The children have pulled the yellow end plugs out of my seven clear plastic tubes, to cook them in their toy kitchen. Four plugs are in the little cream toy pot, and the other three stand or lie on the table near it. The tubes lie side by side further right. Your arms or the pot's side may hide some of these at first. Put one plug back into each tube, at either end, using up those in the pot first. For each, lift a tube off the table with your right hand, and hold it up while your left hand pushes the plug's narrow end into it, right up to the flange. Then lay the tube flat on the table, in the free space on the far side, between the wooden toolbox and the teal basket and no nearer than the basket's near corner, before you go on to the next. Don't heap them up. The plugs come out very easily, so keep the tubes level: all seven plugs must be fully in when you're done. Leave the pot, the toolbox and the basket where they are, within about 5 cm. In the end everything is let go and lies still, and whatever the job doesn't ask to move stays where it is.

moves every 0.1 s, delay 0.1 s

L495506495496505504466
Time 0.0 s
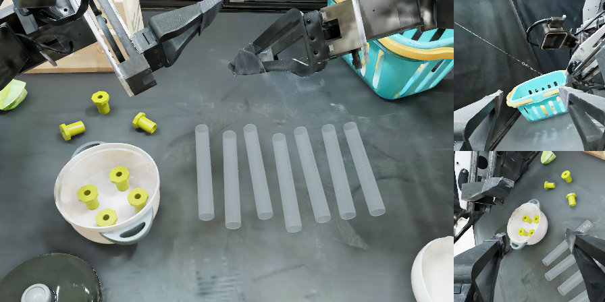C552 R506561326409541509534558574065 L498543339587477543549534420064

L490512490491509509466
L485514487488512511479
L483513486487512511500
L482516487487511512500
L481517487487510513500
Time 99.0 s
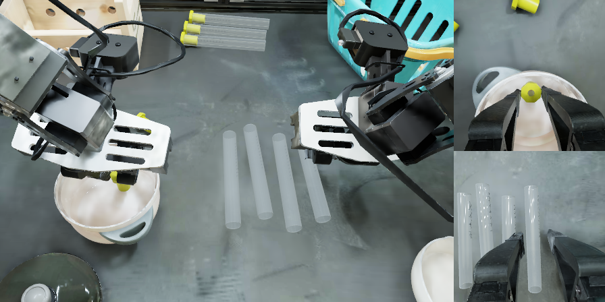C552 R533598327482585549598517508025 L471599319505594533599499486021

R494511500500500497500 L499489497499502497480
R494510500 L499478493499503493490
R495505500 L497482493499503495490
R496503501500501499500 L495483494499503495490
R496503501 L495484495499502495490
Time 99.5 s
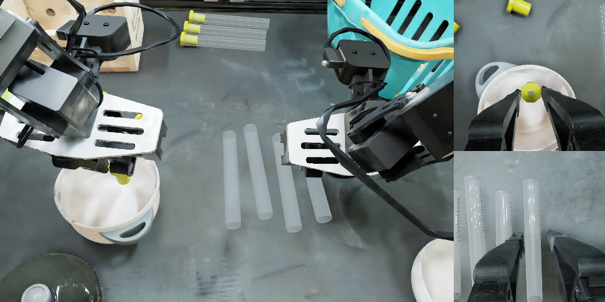C552 R532603327485586549599513509025 L472592317513594531598492484021

R496503501 L495482496499502495490
R496500501 L495490497500502497490
R496499500 L495493497500501498490
R495499501 L495494498500501498490
R495499501500500500500 L496494498
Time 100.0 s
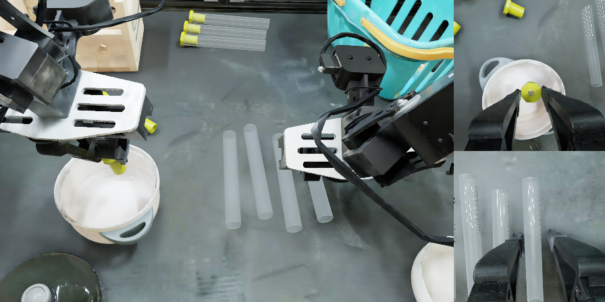C552 R533604327486586550599511508025 L472585316521593530597484483021

R495499500 L496494499500501498490
R495498501 L495496499500501499490
R496498501 L496495498500501498490
R496498500 L496495498
R496499500 L496498498500501499490
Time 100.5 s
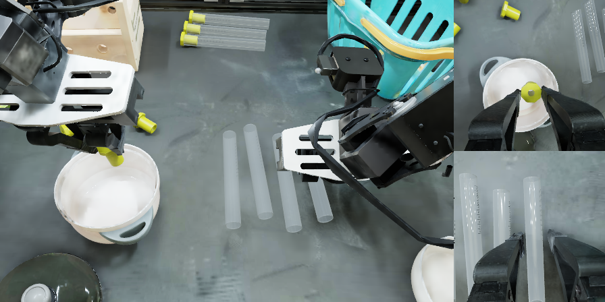C552 R532604327486586550599511508025 L472581316525592529596480482021

R497499501 L496502499
L496503499
L496504500
L496504500
L495505500
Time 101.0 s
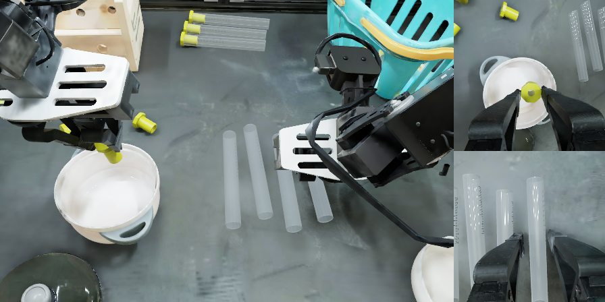C552 R531604327486586550599511508025 L471580316526592529596479482021

L497503499
L499502499
hold
hold
hold
R500499500500500500475 L503499502496501496490
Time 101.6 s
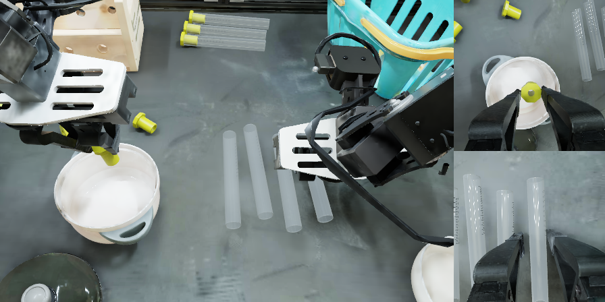C552 R531604327486586550599512508025 L471581316525592529596479482021

R501500500500500500475 L506496504493502492490
R500500500500500500483 L508494507491502488490
R501500500500500500483 L509492510491502487490
R500485500499499504483 L508493508493502488490
R499470500498497508490 L507494507494501489490
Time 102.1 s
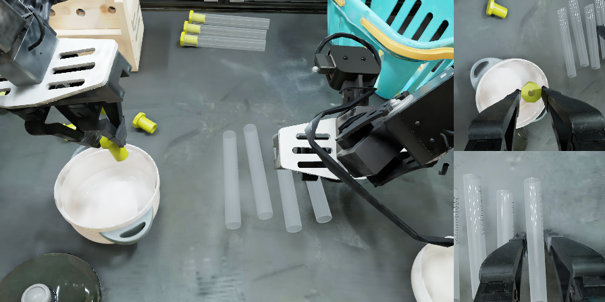C552 R531603327485586549599513508018 L474579317540590517591463481021

R500460501498496510490 L507494506495501490490
R499463503499490507490 L509494508495502488490
R499468504501484504490 L510493509495502487490
R499475505502481501490 L510492510496502485490
R499479505502480500490 L510491510497501484490
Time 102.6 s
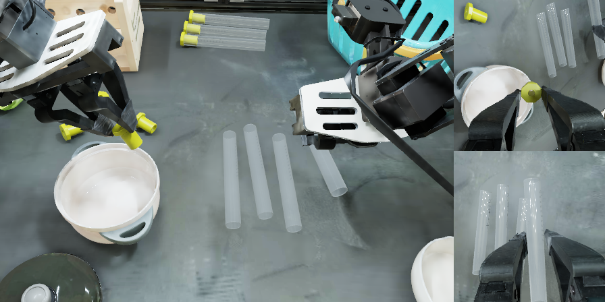C552 R529588328469584544594521526018 L477576319556582509582446481021

R499483505502479498490 L511490510498501484490
R499484505502480498490 L512490510499501484490
R498485504503480498490 L512491511500501484490
R498485504503480499490 L512490512501501484490
R498485504502480499490 L512490512502500484490
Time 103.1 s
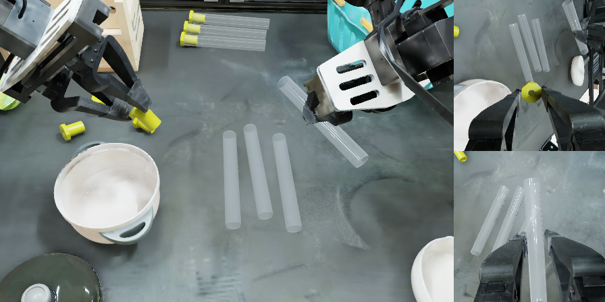C552 R528581330459584536581515557018 L482572322574567506567428481021

R498485504502480498490 L512489513503499484490
R498485504502480498490 L512490512505499484490
R496484503501480499490 L512491513506499484490
R494482502501481500490 L512492513505497485490
R493480503501481500490 L512492514506496486490
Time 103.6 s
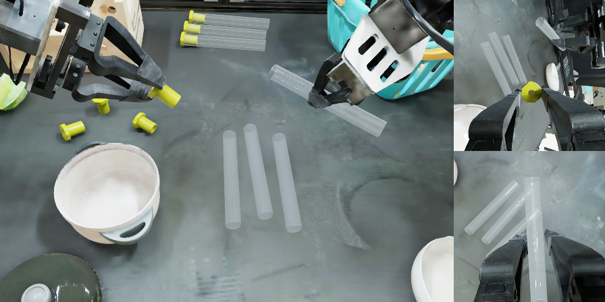C552 R528576332454585525558508581018 L487567326588546509547415476021

R493480502501481500490 L511493514508496487490
R493480504501481500490 L511493514508496487490
R493479503501481500490 L511492512509496488490
R493479503501481500490 L512492512510496488490
R493479503501481500490 L512493510511496489490
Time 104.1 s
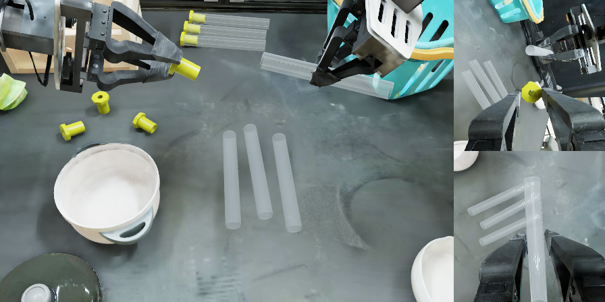C552 R527569334452587512528502596018 L492563331595527518531411467021

R492479503501481500490 L512494510512495490490
R493479503501481500490 L512493510512494490490
R493481502501482500490 L513493510512494491490
R494487501500489500490 L511492507508496493490
R495492501499496501490 L511493506505497495490
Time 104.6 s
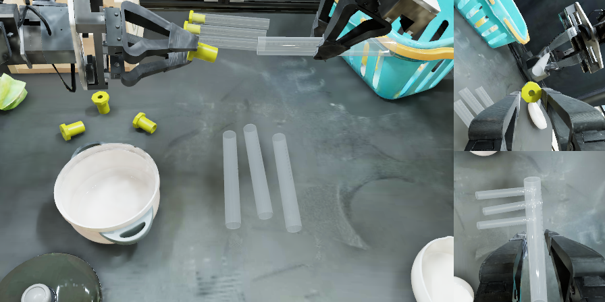C552 R526562335452588501500498600018 L496561334596511527522413456021

R495496499 L511494504504498497490
R495497499 L512495503504498497490
R495498500 L512495503504498497490
R496498500 L513495503504498497490
R497499500 L513495503503498498490
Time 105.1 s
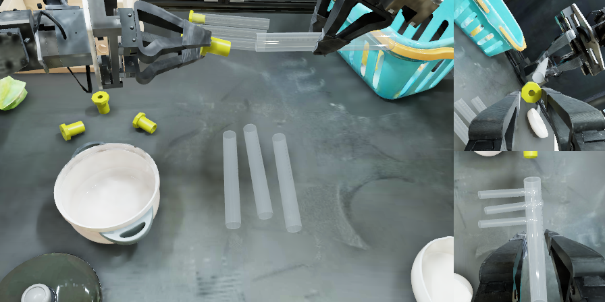C552 R525561335451587500499499600018 L499560335595507530521414453021

R498498500 L509494502503499498490
L506496502
L504496502
L504496502
L504496502
